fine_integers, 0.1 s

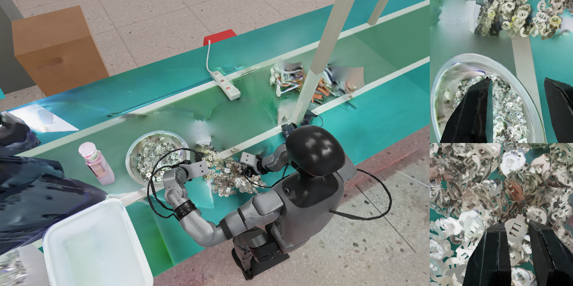R 237 56 42, 42 49 -76, 76 -65 0, 16. L 276 267 178, 45 -47 -76, -83 10 -55, 36. Camera -172 379 1050, 49 -23 -84, -43 -90 0
23702,5575,4155,-24604,-11299,-8965,1591,27622,26739,17837,-17673,22707,-10556,3577

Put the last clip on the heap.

23085,6530,4006,-24412,-10974,-9583,1330,27630,26725,17841,-17669,22722,-10559,3592
